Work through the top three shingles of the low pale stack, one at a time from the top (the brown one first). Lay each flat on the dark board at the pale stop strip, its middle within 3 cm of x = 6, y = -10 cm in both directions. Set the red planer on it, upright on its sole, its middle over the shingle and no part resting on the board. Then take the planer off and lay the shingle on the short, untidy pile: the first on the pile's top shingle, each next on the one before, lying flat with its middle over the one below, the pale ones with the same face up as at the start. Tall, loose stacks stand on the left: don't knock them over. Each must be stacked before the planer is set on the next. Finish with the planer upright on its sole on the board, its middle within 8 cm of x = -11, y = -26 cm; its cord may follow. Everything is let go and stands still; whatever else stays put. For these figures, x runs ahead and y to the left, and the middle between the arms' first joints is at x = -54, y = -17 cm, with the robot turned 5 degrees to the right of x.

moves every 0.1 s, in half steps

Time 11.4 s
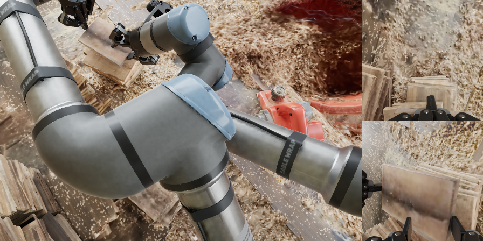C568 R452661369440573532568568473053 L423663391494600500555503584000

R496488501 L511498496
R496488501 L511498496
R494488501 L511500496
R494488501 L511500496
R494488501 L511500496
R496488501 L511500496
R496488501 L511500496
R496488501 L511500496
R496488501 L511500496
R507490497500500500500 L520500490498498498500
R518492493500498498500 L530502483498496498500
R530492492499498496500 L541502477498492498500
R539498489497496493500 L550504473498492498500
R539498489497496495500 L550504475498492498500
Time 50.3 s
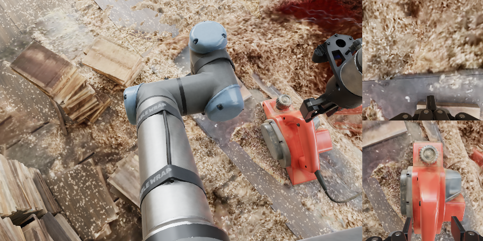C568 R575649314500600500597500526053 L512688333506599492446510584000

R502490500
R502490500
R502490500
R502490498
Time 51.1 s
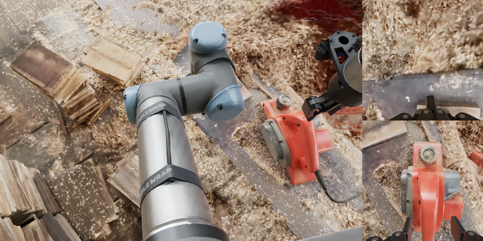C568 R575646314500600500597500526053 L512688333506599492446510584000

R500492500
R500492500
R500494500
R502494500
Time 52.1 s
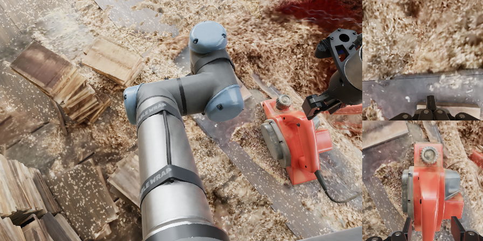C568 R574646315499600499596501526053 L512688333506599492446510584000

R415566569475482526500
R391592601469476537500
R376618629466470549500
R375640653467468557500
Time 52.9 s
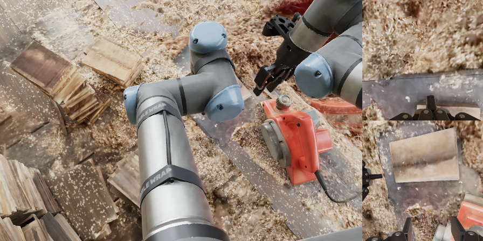C568 R550671342467591473581542541053 L512688333506599492446510584000

R464616615493484548500
R474596595494488540500
R486568564497492528500
R492542539499496516500
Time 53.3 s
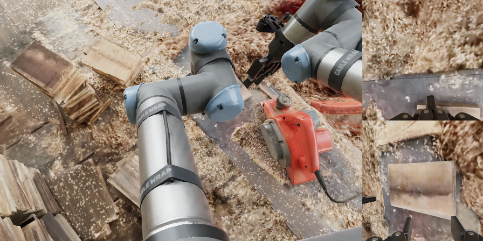C568 R546683354454583469571556544053 L512688333506599492446510584000

R496524520500498508500
R498512510
R499508504
R500504502
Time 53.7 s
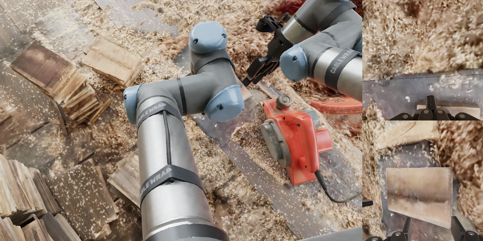C568 R546685356452582469569557544053 L512688333506599492446510584000

hold
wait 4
R493506505 L495508507
R486512511 L489514516
R483514515 L486516520
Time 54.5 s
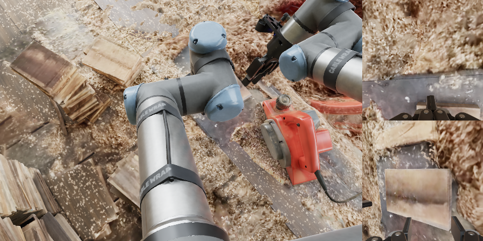C568 R546686357452582469569557544053 L512688333506599491446510584000

R478520518 L483522527
R476524520 L480524529
R479522516 L483524525
R479530512 L488530522
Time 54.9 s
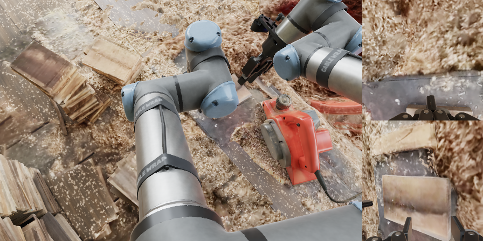C568 R543688359452582469569557544053 L510691336506599491446510584000

R482534507 L492536519
R487532504 L495534513
R489530502 L496532509
R494528501 L497530506
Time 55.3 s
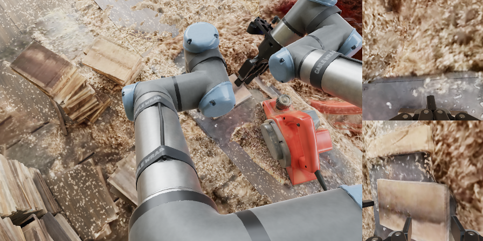C568 R542692360452582469569557544053 L509695338506599492446510584000

R496520499 L497522504
R498514500 L498516500
R498508498 L500510500
R496504497 L502506502
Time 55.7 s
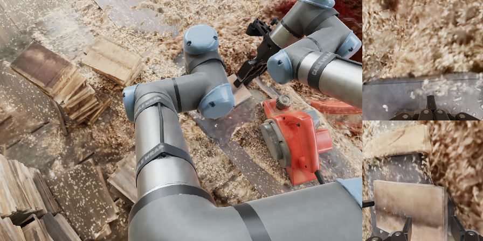C568 R541694360452582469569557545053 L509696338506599492446510584000

R495502495 L504504503
R493502495 L506502503
R491502492 L507502505
R489500492 L509500508
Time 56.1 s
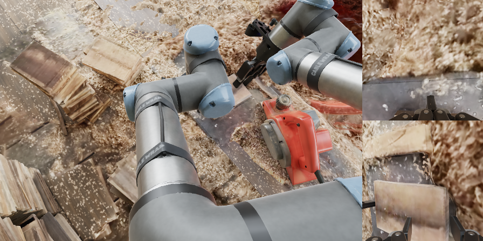C568 R541694359452582469569557545053 L509697339506599492446510584000

R488500490 L513502509
R486500489 L514502511
R487500491 L513502509
R491500492 L509502506
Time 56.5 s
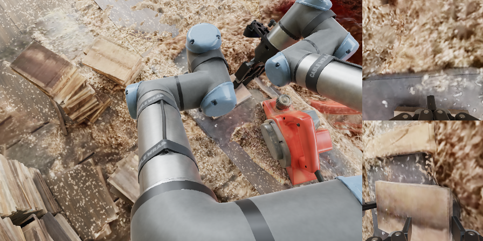C568 R540694359452582469569557544053 L510697339506599491446510584000

R493500495 L507502505
R493500495 L507500503
R493494495 L506496503
R493490493 L506490503
R493478493 L506478503
R493466493 L506468503
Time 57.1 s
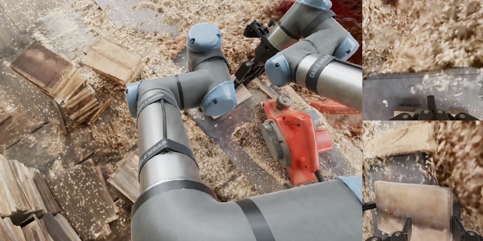C568 R540694358452582469569557544053 L511696339505599491446511583000

R493464495 L505468505
R493458497 L505462505
R493454497 L505458505
R493452497 L505456505
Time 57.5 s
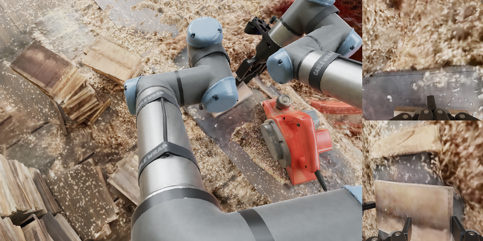C568 R540690358452582469569557544053 L511692339505599491446511583000

R493460497 L505464505
R493470497 L505474505
R493480497 L505484505
R493486497 L505492505
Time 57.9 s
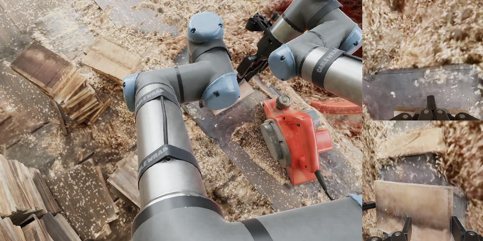C568 R540687358452582469569557544053 L510689339505599491446511583000

R493490497 L505494505
R493490497 L505496505
R493492497 L506496503
R493492497 L506496503
R493492497 L506498503
R493492497 L506498503
R493492497 L506498503
R493492497 L506498503
R493492497 L506498503
R493492497 L506498503
R493492497 L506498503
R486488487 L501492496
R482482478500496502500 L494488487
R475476471 L488482477
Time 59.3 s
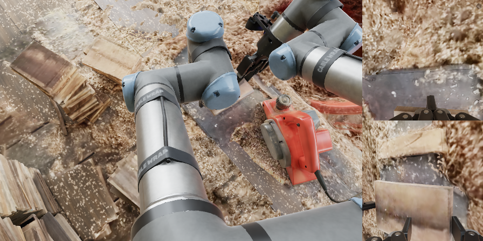C568 R539686358452582469569557544053 L510688339505599491446510583000

R470474464 L483480470
R474476466 L486482475
R472476464497496504500 L484480475500498500500
R472474464 L485480473
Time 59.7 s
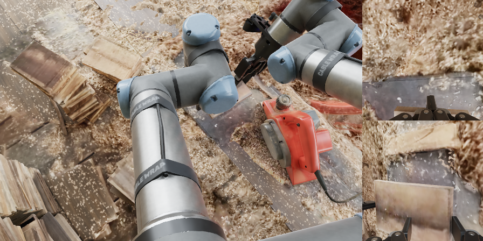C568 R537683355452582468569557545053 L508685335505599491446510583000

R471472462497496504500 L481478470
R469472459497494504500 L482476468
R472476466 L484480475
R472476464 L484480475
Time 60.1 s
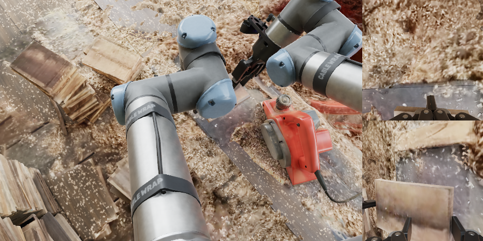C568 R535681351452581467567558546053 L506683332505599491445510583000

R472474464 L483480474500500500500
R471472462498496502500 L481478470
R469470459 L480478468
R472474466 L484482475
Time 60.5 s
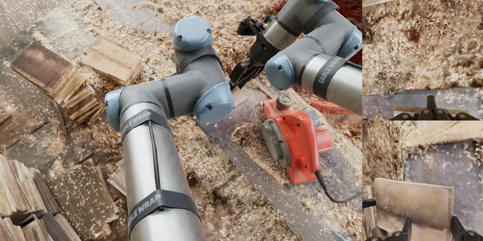C568 R532678347452581466567558546053 L503680328505599491445510583000

R472476464497496504500 L485482473500500502500
R472476464 L483480472
R471474462497494504500 L481480470
R469472459497494504500 L480478468
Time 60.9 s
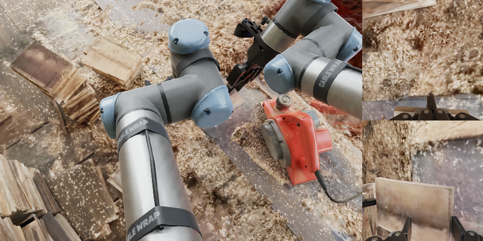C568 R529676344452581465566559547053 L500678325504599490445510583000

R474474466 L484482475
R472474464 L485482473
R472474464 L483482472500498500500
R471474462 L481480470
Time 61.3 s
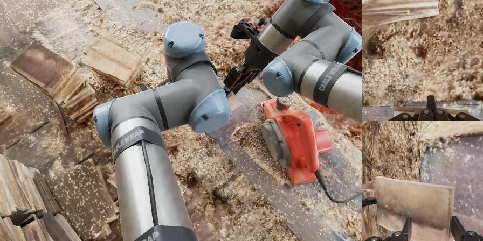C568 R527674340452580464565560547053 L498676321503599490445510583000

R469472459500496502500 L480478468
R472476466 L484482475
R472476466 L483482472
R470476466 L483482472498498500500
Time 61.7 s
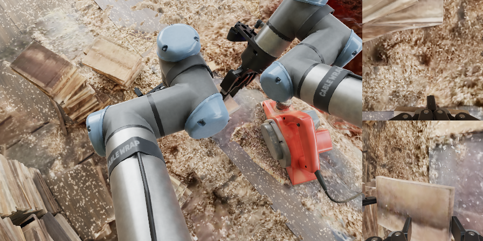C568 R525672337453580463564560548053 L495674318503599490444510582000

R468474463500496502500 L481480470
R467474461 L480480468
R472478466 L485484473
R472476466 L483484472
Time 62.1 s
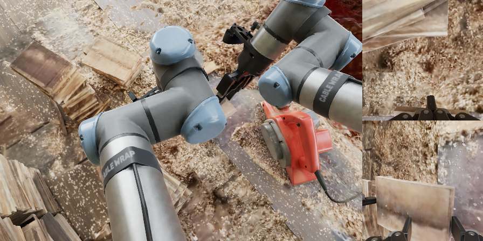C568 R521669333453580463564560549053 L493671314503599489443511582000

R470476466500496500500 L483482472500498500500
R468476463 L481482470
R467474461 L480480468500496500500
R472478466 L485484473
